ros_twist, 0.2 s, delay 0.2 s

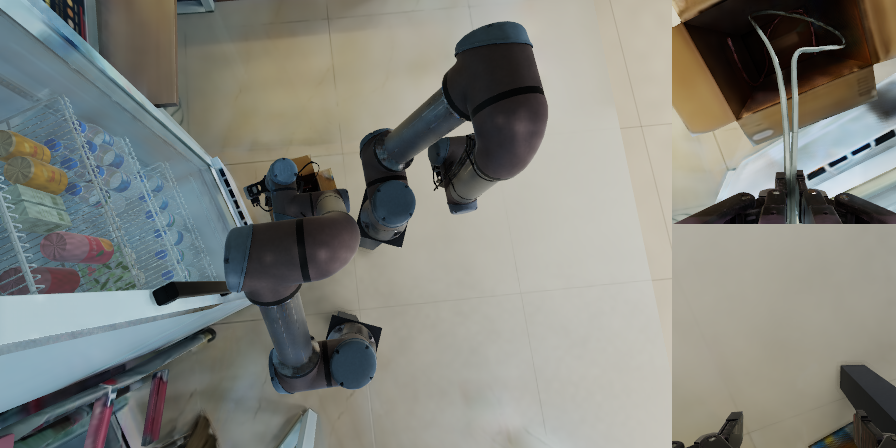R -169 -452 549, 16 0 -99, 2 100 0, 87. L 411 -214 545, 33 4 -94, -13 99 0, 9. Camera 97 23 1778, 4 -15 -99, -97 -26 0

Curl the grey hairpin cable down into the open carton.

right_twist: {linear: {x: 0.000, y: 0.000, z: 0.000}, angular: {x: 0.00, y: 0.00, z: 0.00}}
right_gripper: {position: 0.088}
left_twist: {linear: {x: -0.021, y: 0.002, z: -0.050}, angular: {x: 0.00, y: 0.07, z: -0.16}}
left_gripper: {position: 0.000}
